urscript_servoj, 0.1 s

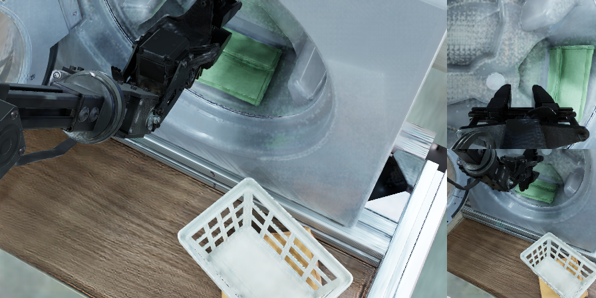R joints 3 12 44 0 -36 -83, 394 18 192, 94 3 -34, -34 7 -94, 25. Camera 32 -182 679, 43 23 -87, 48 -88 0
servoj([0.0560, 0.2112, 0.7615, 0.0023, -0.6329, -1.4562])
rq_move(126)

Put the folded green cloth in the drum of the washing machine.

servoj([0.0607, 0.0371, 0.8692, -0.0034, -0.5760, -1.4569])
rq_move(125)
